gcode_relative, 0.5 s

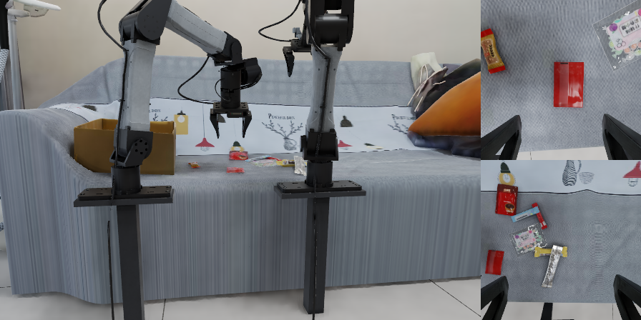R 272 -275 306, 46 -1 -89, 1 -100 2, 98. L 234 -36 119, 29 -3 -96, -8 -100 1, 73. Camera -790 80 226, 97 -14 -18, -14 -99 0

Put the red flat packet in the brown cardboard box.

T2 G91 G1 X-4.7 Y-9.8 Z-22.3 A0.0 B0.1 C0.3 S73.9
